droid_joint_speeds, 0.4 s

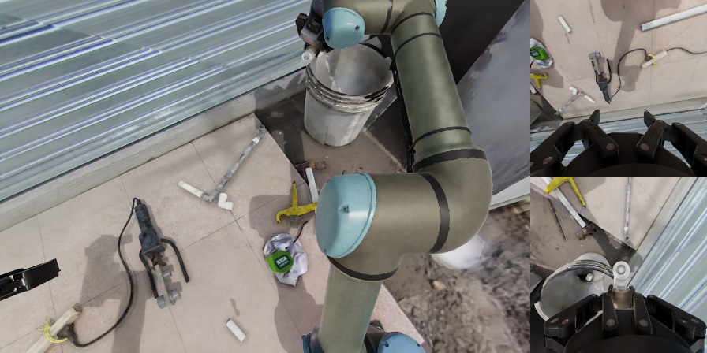R joints 72 -60 50 -103 -89 33, 799 -399 396, 37 -10 -92, 73 65 22, 35. L joints 71 -127 113 -103 -82 -16, 370 337 413, 46 1 -89, 0 100 1, 88. Camera 162 -28 899, 46 -16 -87, -33 -95 0

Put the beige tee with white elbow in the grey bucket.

[-0.16, 0.02, -0.41, 0.19, 0.02, -0.32, 1.00, 0.00, 0.00, 0.00, 0.00, 0.00, 0.00, 0.00]
